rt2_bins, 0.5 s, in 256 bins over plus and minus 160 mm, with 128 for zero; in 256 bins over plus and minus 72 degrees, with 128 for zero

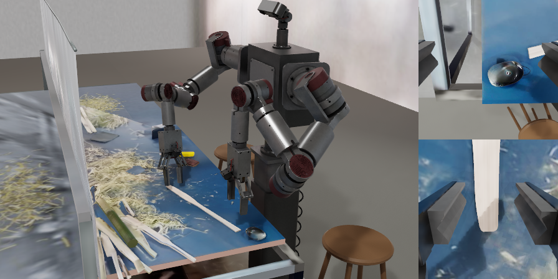R 388 1 34, 2 27 -96, 96 27 10, 45. L 320 461 139, 0 -3 -100, 0 -100 3, 82. Camera 851 1678 841, -32 -88 -34, -94 34 0

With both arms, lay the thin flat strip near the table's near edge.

0 128 132 128 127 128 127 113 128 125 126 128 128 126 1
